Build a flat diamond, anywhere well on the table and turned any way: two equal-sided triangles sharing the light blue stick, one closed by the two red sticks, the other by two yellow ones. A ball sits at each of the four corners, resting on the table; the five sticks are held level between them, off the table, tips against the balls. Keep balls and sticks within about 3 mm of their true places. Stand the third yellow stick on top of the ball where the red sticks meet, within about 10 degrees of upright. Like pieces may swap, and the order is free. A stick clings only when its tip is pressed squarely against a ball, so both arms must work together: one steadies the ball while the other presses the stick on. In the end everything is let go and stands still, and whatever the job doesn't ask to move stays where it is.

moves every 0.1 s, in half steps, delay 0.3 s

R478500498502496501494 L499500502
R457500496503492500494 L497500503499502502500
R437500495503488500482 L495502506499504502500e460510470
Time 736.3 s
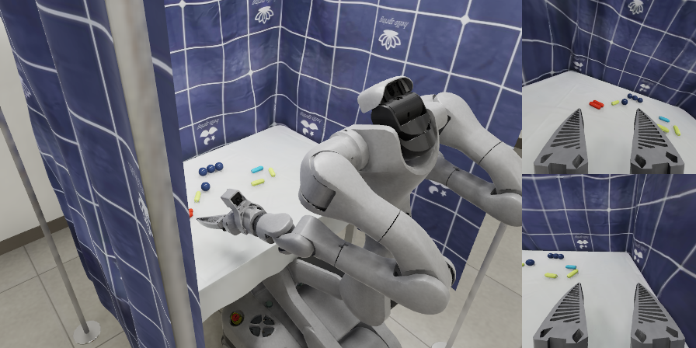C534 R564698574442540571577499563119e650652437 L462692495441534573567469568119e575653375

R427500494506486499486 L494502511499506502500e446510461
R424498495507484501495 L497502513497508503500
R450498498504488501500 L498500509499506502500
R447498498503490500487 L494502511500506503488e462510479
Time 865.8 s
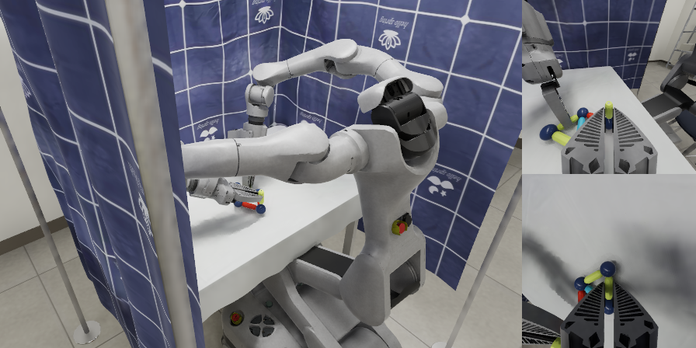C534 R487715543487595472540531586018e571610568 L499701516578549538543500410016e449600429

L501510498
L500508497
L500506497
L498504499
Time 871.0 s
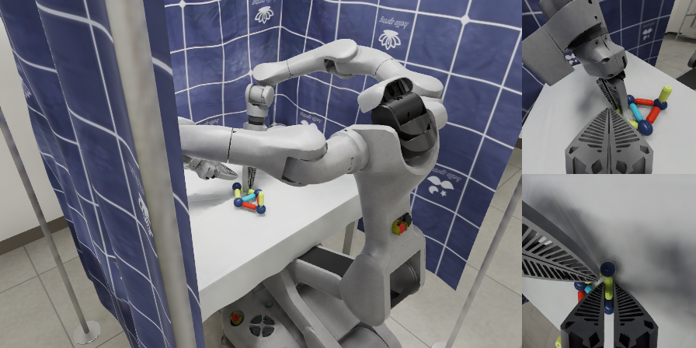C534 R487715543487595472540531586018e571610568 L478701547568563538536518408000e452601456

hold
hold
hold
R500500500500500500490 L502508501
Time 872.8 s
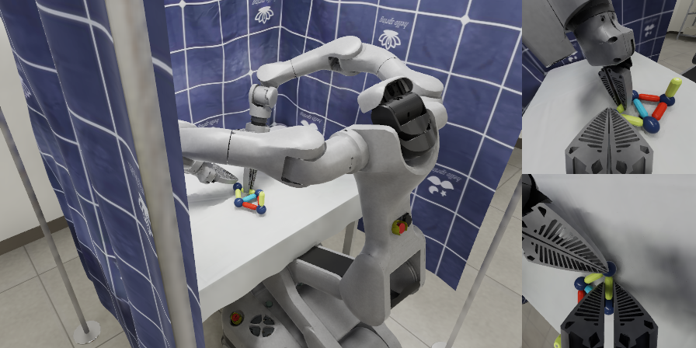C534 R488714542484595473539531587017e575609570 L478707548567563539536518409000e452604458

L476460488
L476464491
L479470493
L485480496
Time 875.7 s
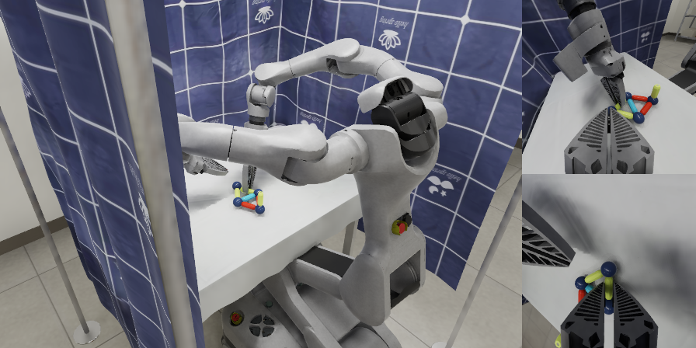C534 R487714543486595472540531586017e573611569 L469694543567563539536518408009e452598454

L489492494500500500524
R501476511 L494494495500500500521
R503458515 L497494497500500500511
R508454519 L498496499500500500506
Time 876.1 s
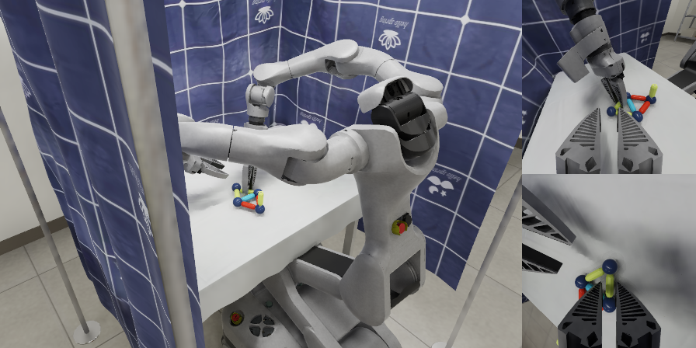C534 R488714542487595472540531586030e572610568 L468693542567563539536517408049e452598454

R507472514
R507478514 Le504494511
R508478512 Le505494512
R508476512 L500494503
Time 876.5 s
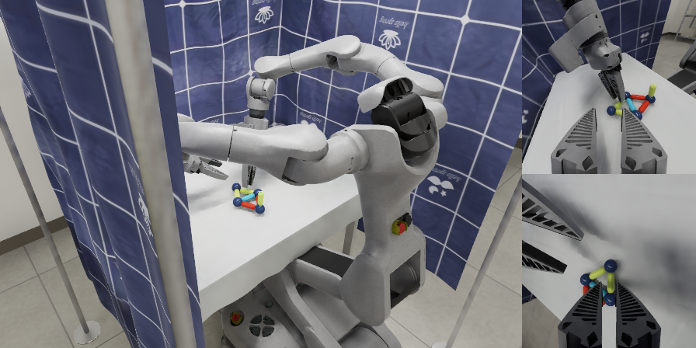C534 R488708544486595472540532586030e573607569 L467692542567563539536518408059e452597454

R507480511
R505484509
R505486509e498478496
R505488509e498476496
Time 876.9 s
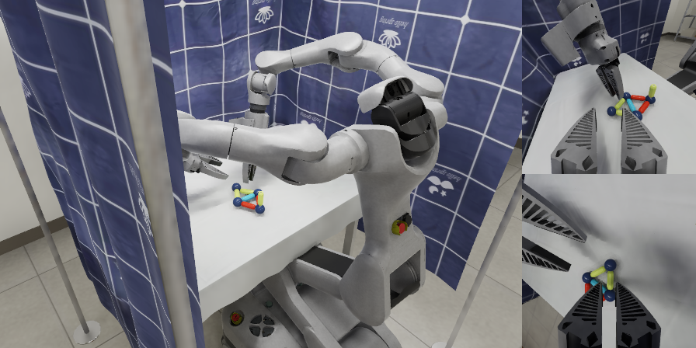C534 R488704545486595472540532586030e574605569 L467691542567563539536518408059e452597454

R502482504
R503484505
R505488504
R503494503
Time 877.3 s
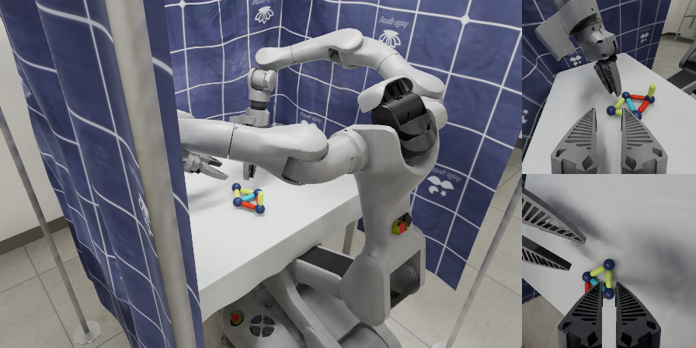C534 R489702546487595472540531586030e574602569 L467692541567563539536517408059e452596455

R503496503 Le504498508
R505498504 Le504498508
R505498504
R505498504
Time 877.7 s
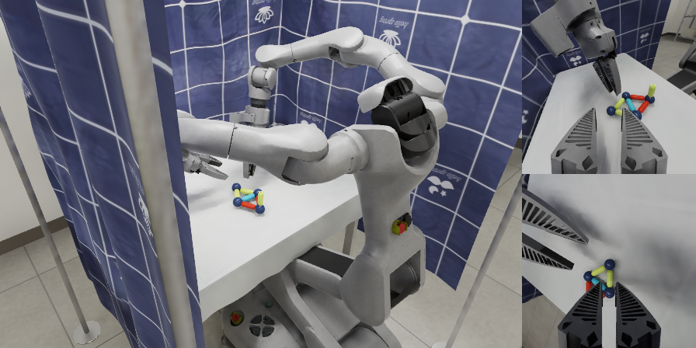C534 R489700546487595472540531586030e574601568 L467692541567563539537517409059e452596455

hold
hold
hold
hold
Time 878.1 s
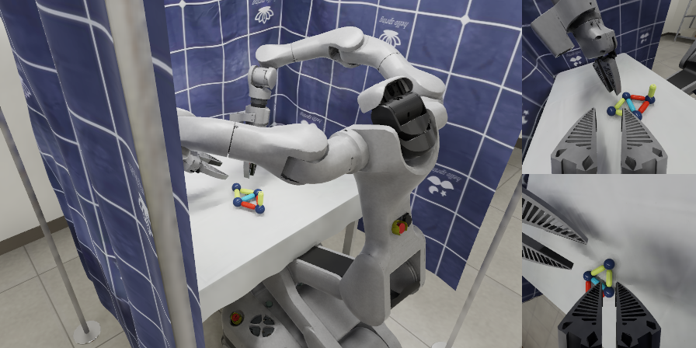C534 R489700547487595472540531586030e574601568 L467691542567563539536518408059e453596455

hold
R496522492501498496500 L503504503500500500495
R493544486502496494500 L507508504500500500495
R493566476501496493500 L518520510500500500478
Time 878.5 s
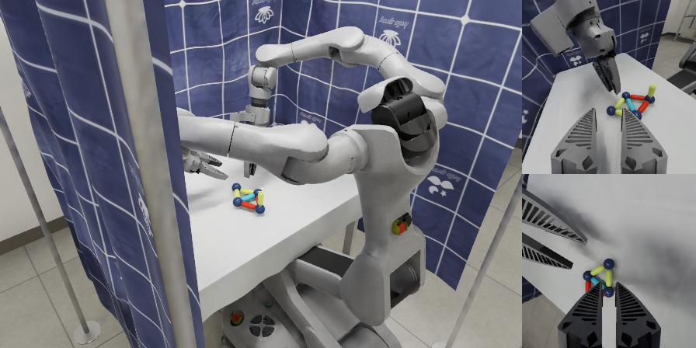C534 R489700547487595472540531586030e573602568 L467692541567563539536517408059e453596456

R495574475501496493500 L527532512500502500481
R497550482 L522528502498504499493
R497532487 L526532503497502500477
R495528493 L533538514499500502477
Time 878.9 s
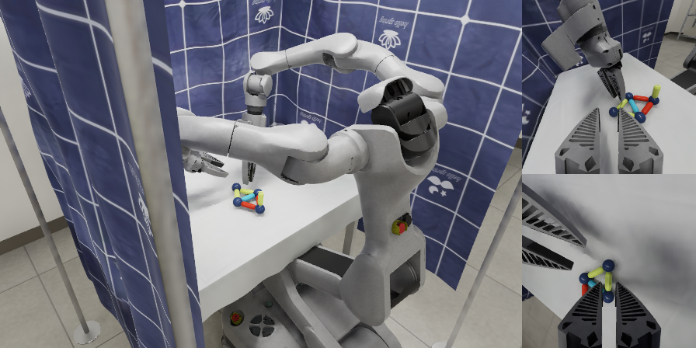C534 R488710544491596473539528588030e569606566 L469694545567563540537519409034e453597457

R495520496 L535546511497502500480
R497510497 L531544507498502499491
R496506499 L523540506
R497506497500500500480 L516530503
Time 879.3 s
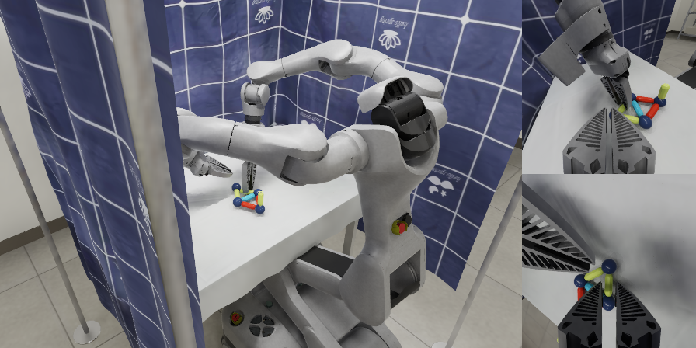C534 R488714543493596473539528588030e567610565 L474700547567563540537519409000e454599460

R497504497500500500480 L510528498
R497504497500500500492e498492499 L505520497
R498504499500500500493e500490500 L505514497
R499498507503514503493 L503508497
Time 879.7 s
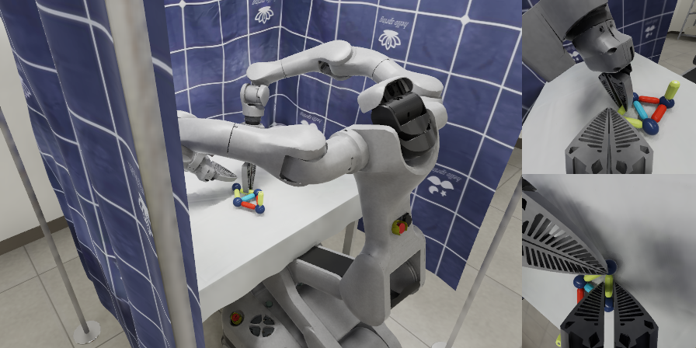C534 R488715543493596473539528588017e567609565 L477706549567562540537518409000e454602462

R501496511503526503493 L503506497
R502490517507522511490 L503504497
R500488516513514519490 L503504497
R498484512513504521490e574484533 L503504497
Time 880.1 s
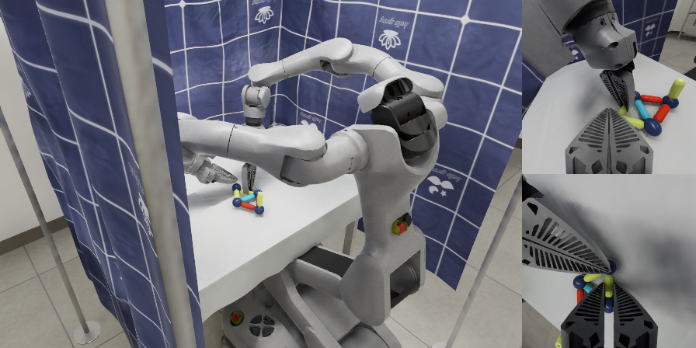C534 R488715542490596473546528584017e571606567 L477707549567562540537518409000e454604463

R496482507513496521490e564502526 L501502496
R493488499506490515490 L501502496
R490492497502484510490 L503502497
R488492495501488506490 L503502497
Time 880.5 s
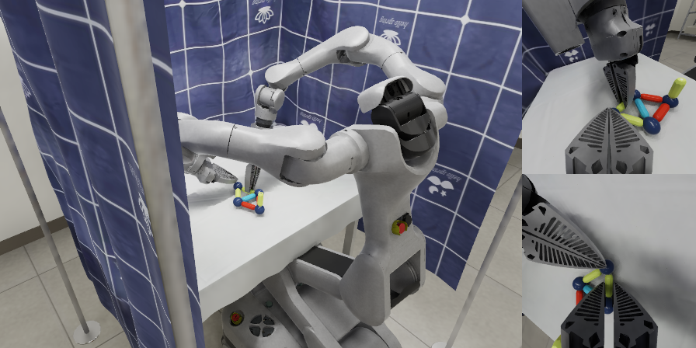C534 R489714543477596482545527585016e581601572 L477707549567562540537519409000e454604463

R489492494 L503502497
R490492497 L503502497
R490492500
R490494500
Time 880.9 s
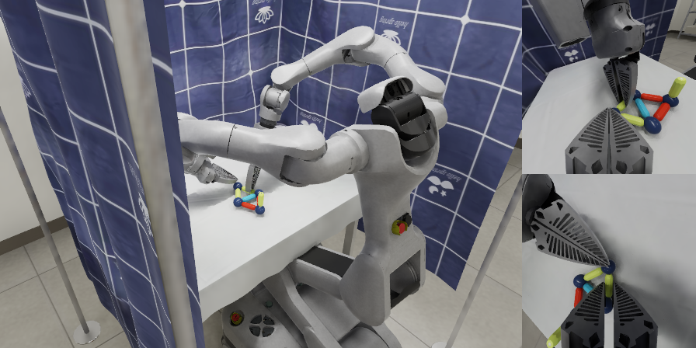C534 R489713543475595482538527589016e585602573 L477707549567563540537519409000e454604463

R490494500
R490494500
R490494500
R492494501
R492494501
R490494500
R490494500
R492494501
R496494505500498500490 L495482491499502502500
R501494506498496499490 L487462484497504503500
R501492506498496496490 L485470462499514514514
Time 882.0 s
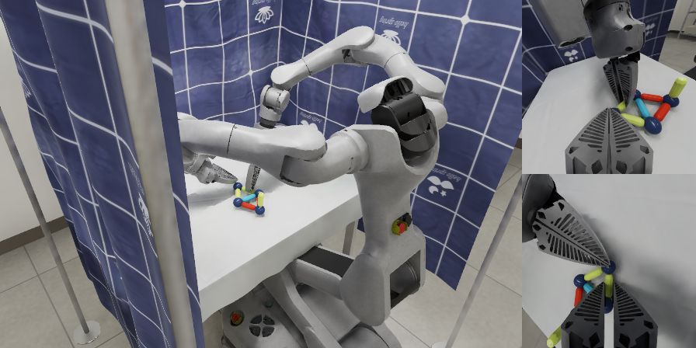C534 R489713543475595481537527589016e584602573 L477707549567563540536519409000e454602462

R503492497496496492490 L486482447498522524510
R499490489495500491490 L492482447500526526516
R499492486495506491490 L494482451501526527509
R500496490498504493490 L500486456503524528506
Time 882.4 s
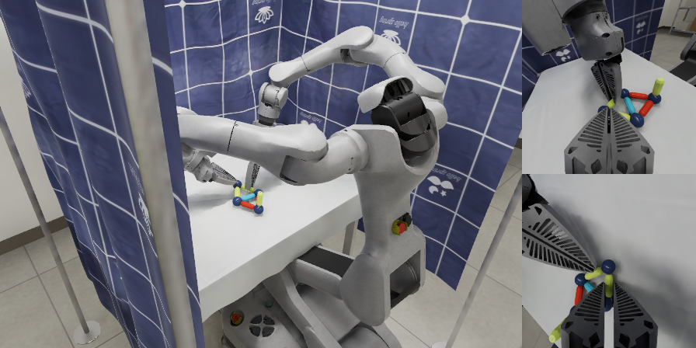C534 R489712544478595480536527589016e582602572 L476705539565570529524518405009e455596460

R502498494499502494490 L505486465504524529500
R504500498 L510486475506524531514e513436462
R506502502e497514500 L515486479507522532513e513440456
R507502504e500514503 L520488485509520530507
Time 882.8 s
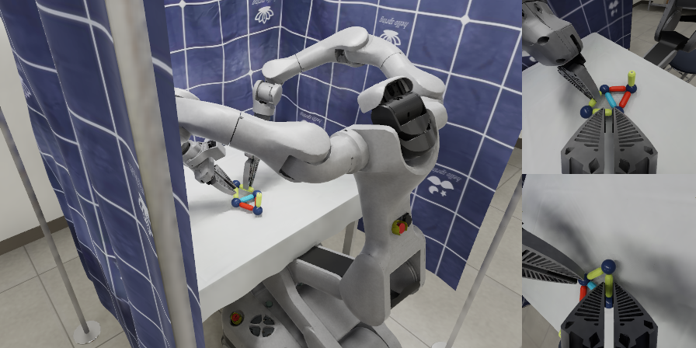C534 R487710542481595477540529587016e579602571 L477704527554582517501520402017e457583456

R506504499 L521488487509520530500
R506504499 L522490489510520532500
R506502499 L522490492510518529500e521456468
R503502500 L514490499508510519500e509478474
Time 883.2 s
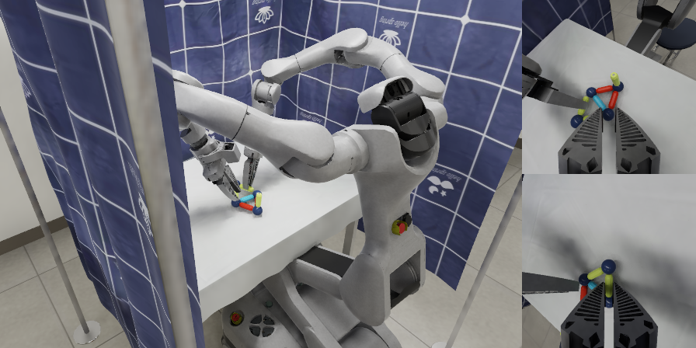C534 R487710542481596478541528587016e578603571 L481704521537592513479521405029e460572449

L513492503506508515500
L512496502506508515500
L513494503507508514500
L509494502505506512500
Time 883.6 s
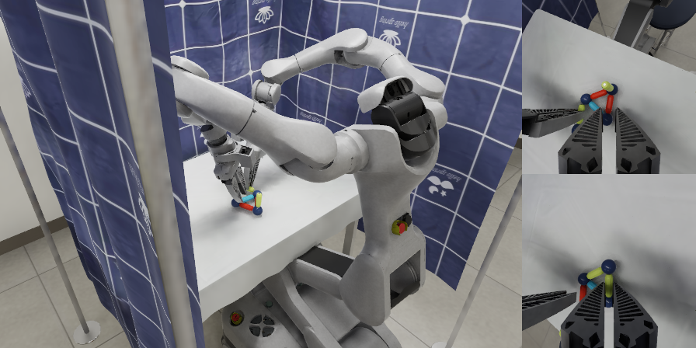C534 R488710542482596478541528587016e578603571 L484704519523596513466521408029e464564445

Re500514503 L506496502504506511500
Re500516503 L506498502504506511500e501496493
R504502501 L507496504505504509500e500498490
L510498500504504508500
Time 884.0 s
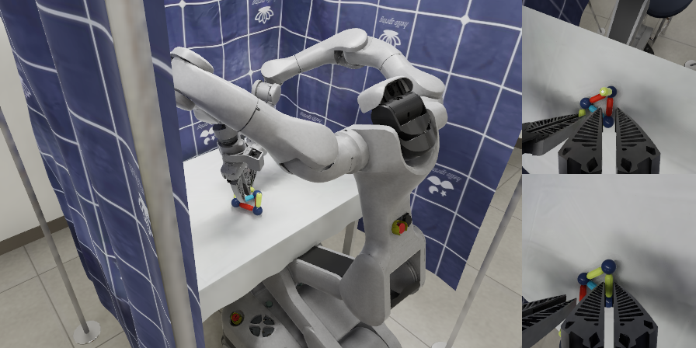C534 R487710542482596478540528587016e578603571 L486704518515598515459520411029e467561445

L505496504503502505500
L501496508
L498496509
L499496507
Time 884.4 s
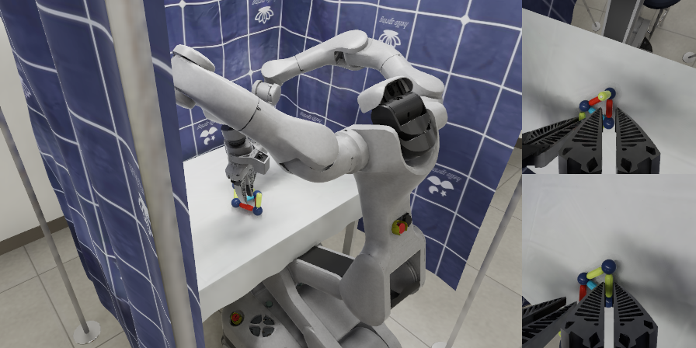C534 R488710542482596478541528587016e578605571 L488704517510598516454519413029e467560444

L499496507
L498496509
L498498506
hold
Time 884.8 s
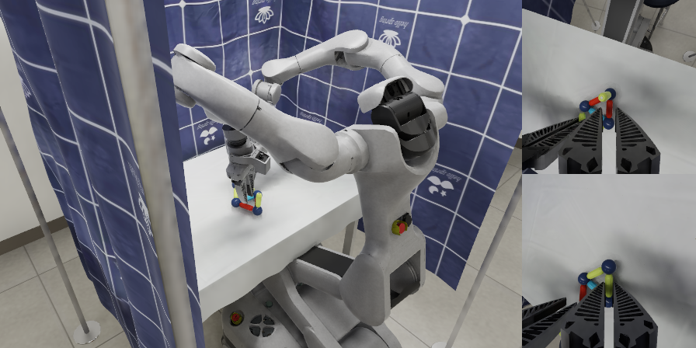C534 R488710542482596478541528587016e579605571 L488704518509598516454519413029e468560444

hold
hold
hold
hold
hold
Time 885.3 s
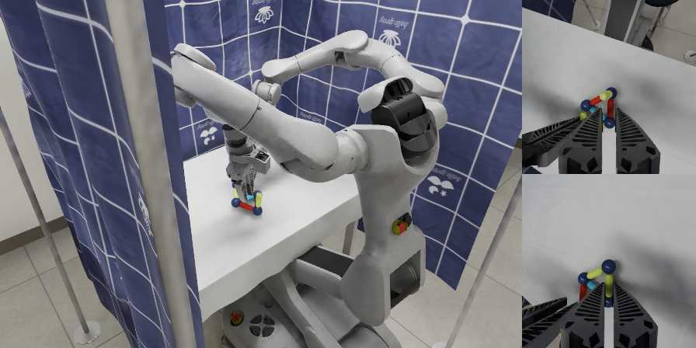C534 R488710542482596478541528587016e579605571 L488703518509598517454519413029e468560444

R500502500500502500490 L496516502500504500500
R500502500500504500490 L495530503
L498530496
R496502502500504500490 L500528497498504499500
R499504502501506498490 L497526500
R500504503501506498490 L503524497
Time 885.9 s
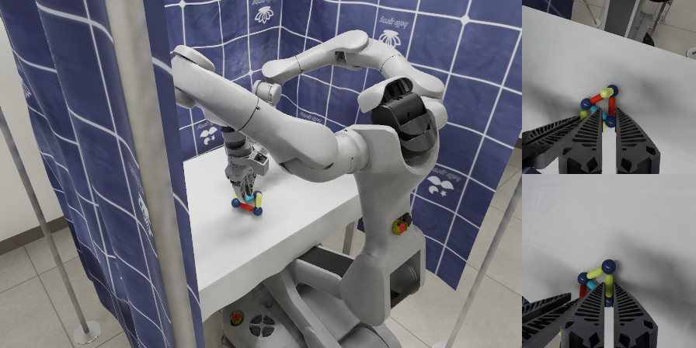C534 R488710541482596478541528587016e579605571 L487707519510598517453520414029e467561446

R499502502e505512504 L504522495
R499500502500504500490e506514505 L500518497e488518505
L498514499e489516501
R497500497 L501514498
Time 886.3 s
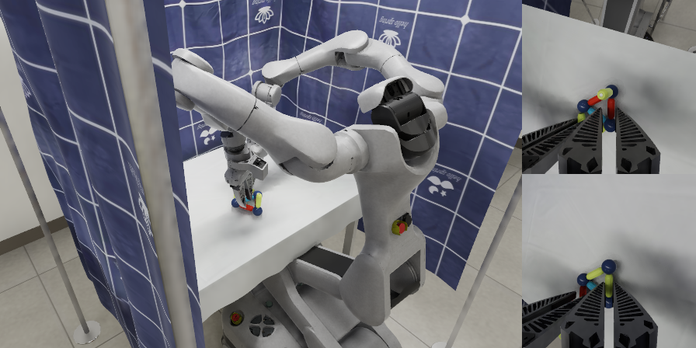C534 R488710542482596479544527586016e579605572 L487711520510598517452520415029e466564449

R498502499500504500490 L501514498
L502512501
L502510501
L501506498
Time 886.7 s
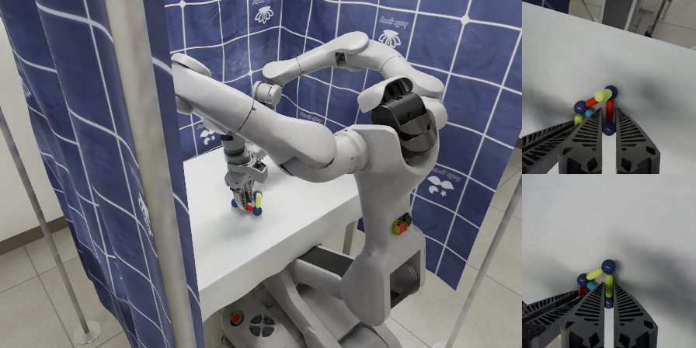C534 R488711542481596479545527585016e579606572 L487713520510598517452520414029e464566449

Re505512504
Re505512504 L501502498499502502487
R503504500 L501502498499502502487
L501502498500502500494
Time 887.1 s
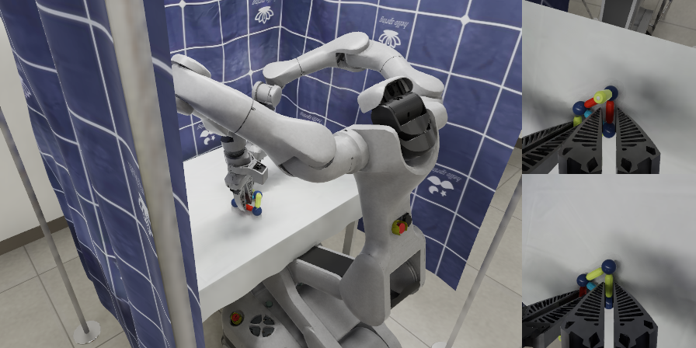C534 R487711542481596479546527585016e580607572 L487714520510598517452520414029e464566450

hold
hold
hold
hold
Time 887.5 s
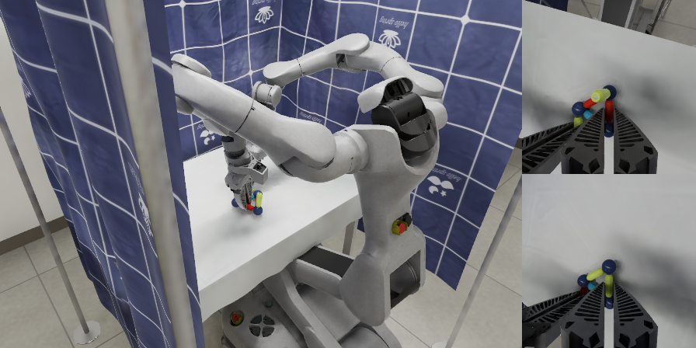C534 R488711542481596479546528584016e580608572 L487714520510598517452520415018e464566451

hold
hold
hold
hold
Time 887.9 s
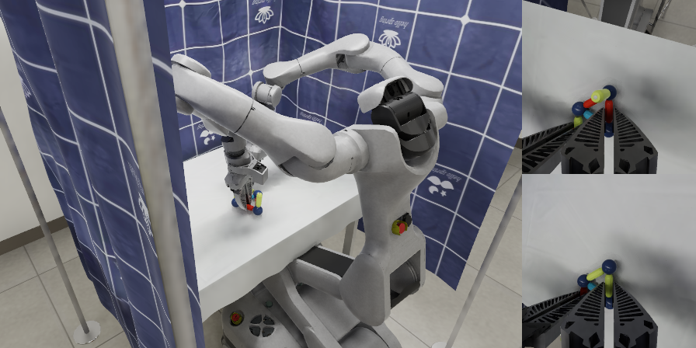C534 R488711541481596479546528584016e580608572 L487714520510598517451520415018e464566450

hold
R500502500
R502506501
R502510501
R500510500
R498508499
R498506499e506518502
R498506499e506520502
R503508500
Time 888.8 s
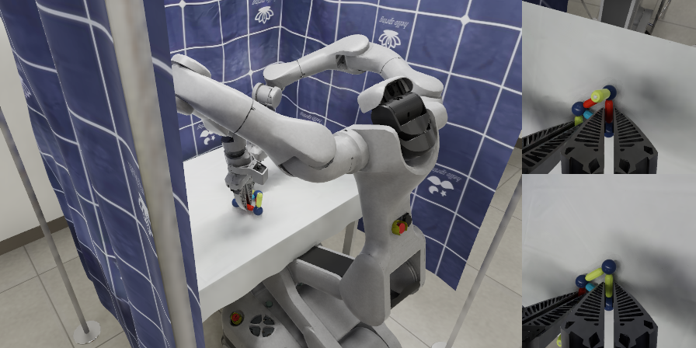C534 R488713542482596479546527585016e580610572 L487714520510598517451520415018e464566451

R503504500
hold
hold
R500500500500502500516 L500500500500500500514
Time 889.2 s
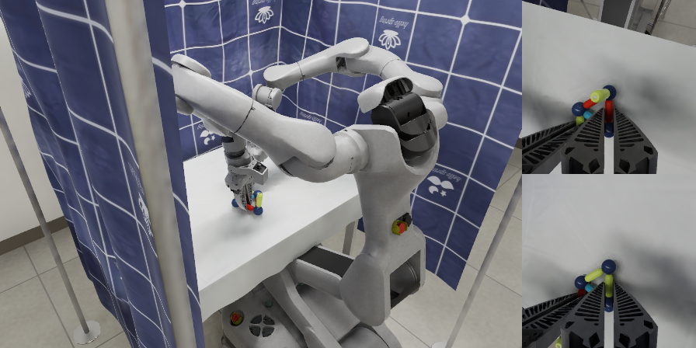C534 R488713542481596479546528584016e581612573 L487714520510598517451520415018e464566451

R500500500500502500516 L500500500500500500514
R498500499500502500513 L500500500500500500508
hold
hold
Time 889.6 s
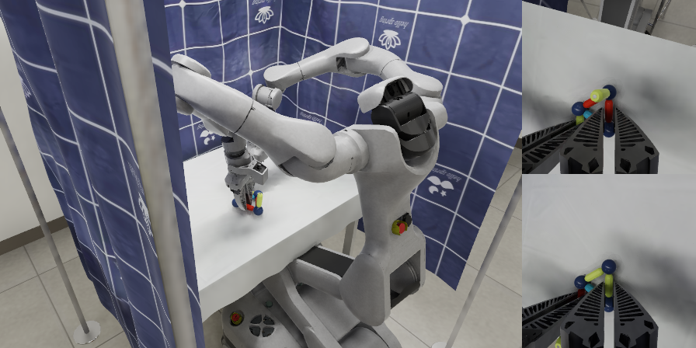C534 R488713542481596479546527584028e581612573 L487714520510598517451520415029e464566451

hold
hold
hold
hold
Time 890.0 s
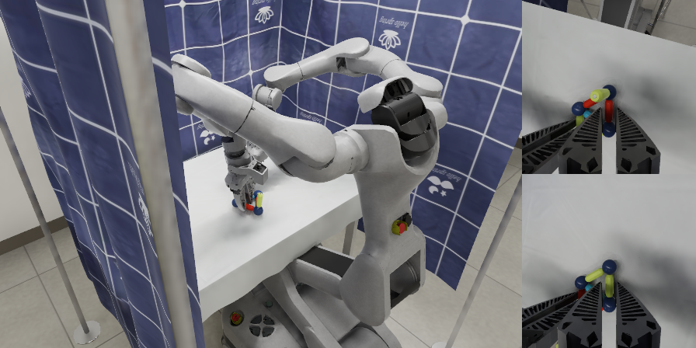C534 R488713541481596479547528584030e581611573 L487714520510598517451520415030e464566449

R505480507 L498482496
R510460510 L497466495
R514432517500490500500 L497426495
R518412520500480500500 L495396496
R510422516500480503500 L507404498497512503513
R505444509500480503500 L518422500494526508513e523470488
R502472504500488500500 L528458494491532511507e520482517
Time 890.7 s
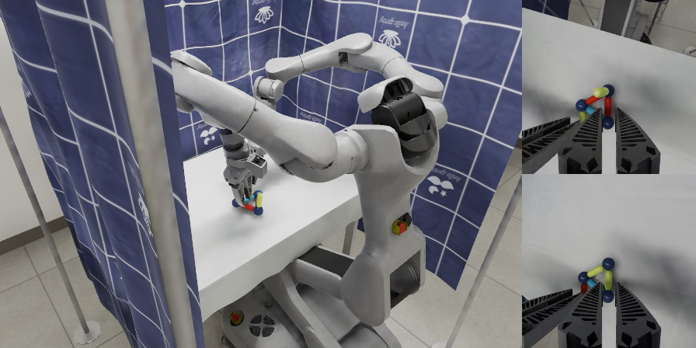C534 R491703544483596478542527586030e582607573 L486702518510598516451519415030e466561445

R498488499 L530486491490530510500
R500494497 L522500489492522506500
R501496498e503482500 L516502493493518505509
R500496497e503478497 L515500494493516505509
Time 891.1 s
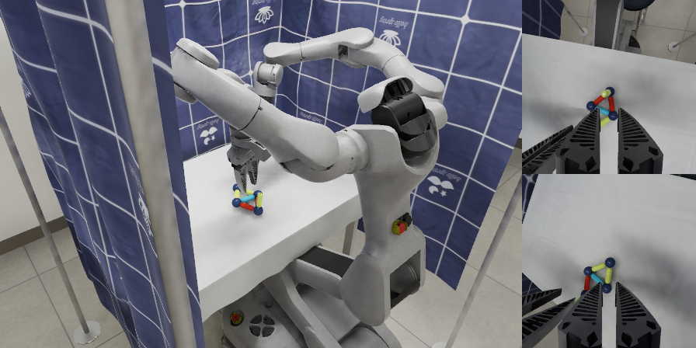C534 R492696546484596477535527590030e580603572 L491692517506599509434511425041e471556444

R497494500 L514500493495516506505
L512502495496514505500
L512502495495512503500
L508500496496508502500
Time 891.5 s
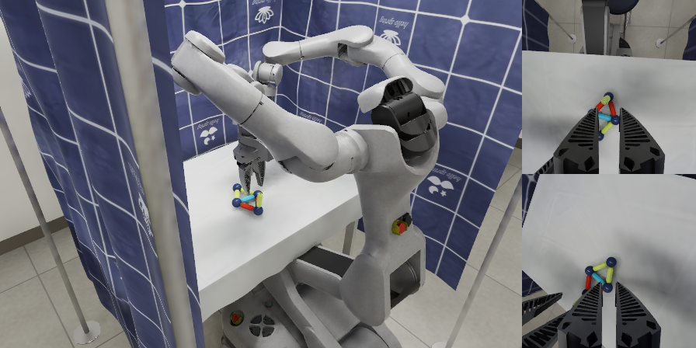C534 R492696545485596476535528590030e580602572 L494692516504600504426505433048e473555449

L507500498497508503500
Re503480497 L510500498497508503500
Re501478496 L510500498497508503500
R496494502 L504500498499506502500
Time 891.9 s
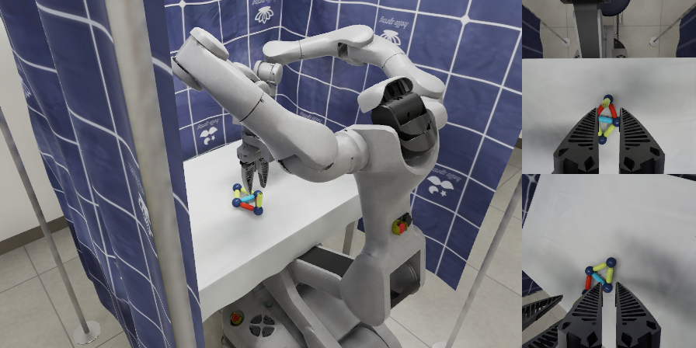C534 R492695545485596477534528590030e580601571 L495692515502600502422502438048e475554452

hold
hold
hold
hold
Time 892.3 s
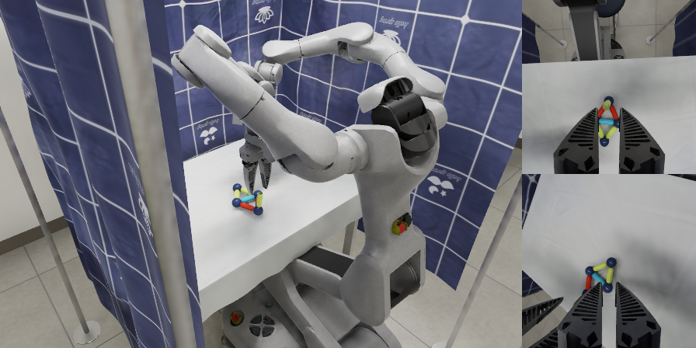C534 R491695545484596477535528590030e580599571 L496693515501600500420501441048e476554453

hold
hold
hold
hold
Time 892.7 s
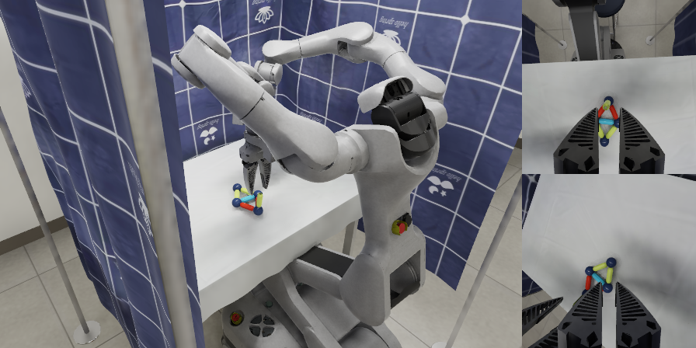C534 R492695545484596476535528590030e580599571 L496693515501600500419501441048e476554453

L500502500500506500500
L500504500500510500500
L503510500500520500500
L503514500500530500500
L505528497498526499500
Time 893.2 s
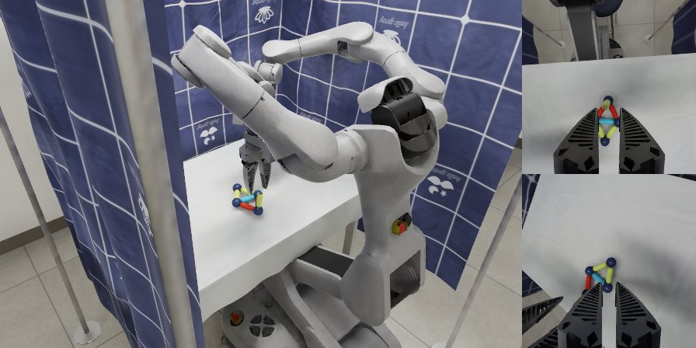C534 R492695545484596476535528590030e580599571 L496693515500600500417500444048e476555454

L505538497498518499500
L505534497498508499500
L505524497
L503514500500500500488e489514504
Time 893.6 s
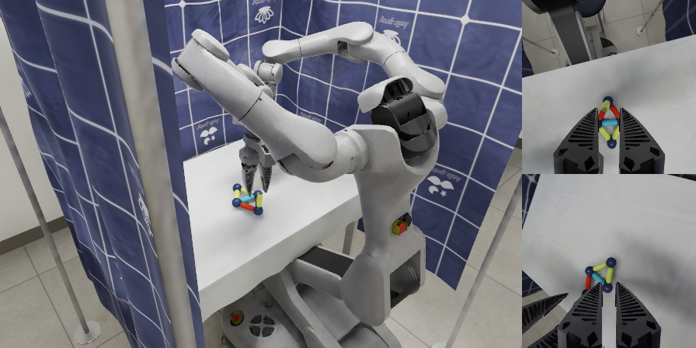C534 R492695545484596476535528590030e580599571 L496698515500600501409500459048e474557456

L500506500500500500488e490510500
L501502498498500499494
hold
hold
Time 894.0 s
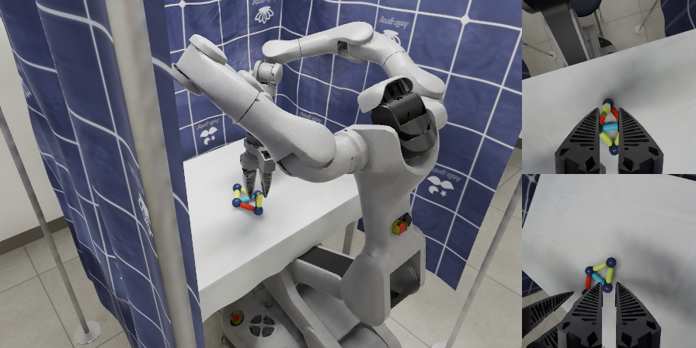C534 R492695545484596476535528590030e580599571 L496701515500600500408500461036e473560458

hold
L503500500500500500492
L503500500500500500492
hold
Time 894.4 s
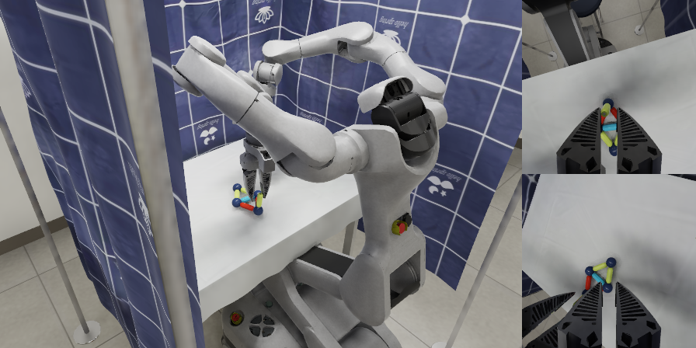C534 R492695545484596476535528590030e580599571 L496701515500600500408500461036e472560458

hold
hold
hold
L500500500500498500493
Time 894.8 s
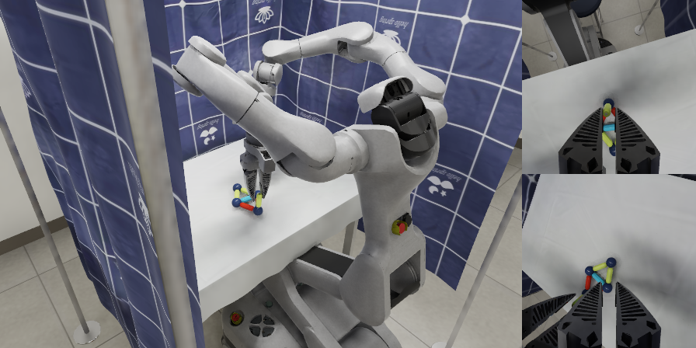C534 R492695545484596476535528590030e580599571 L496701515500600500408500461028e472560458

L500500500500500500493
hold
hold
hold
hold
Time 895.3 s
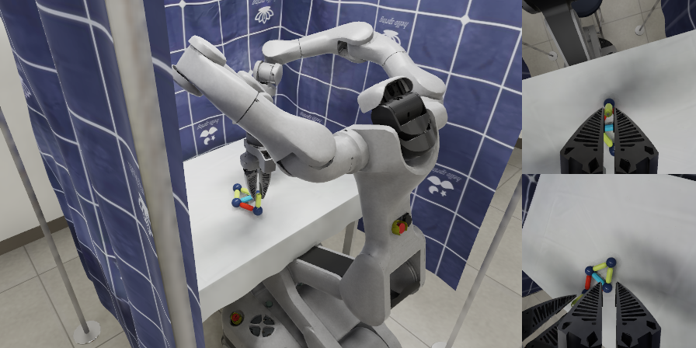C534 R492695545484596476535528590030e580599571 L496701515500600500408500460021e472560458

L500500500500500500519
L500500500500500500519
L500500500500500500511
hold
hold
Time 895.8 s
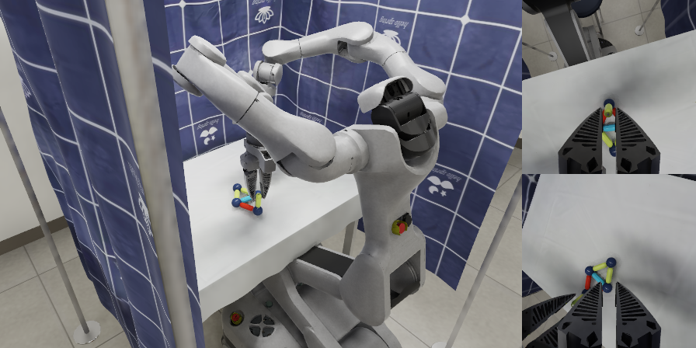C534 R492695545484596476535528590030e580599571 L496701515500600500408500461037e472560458

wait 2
L500482500
L500462500
L493434496
L484418492
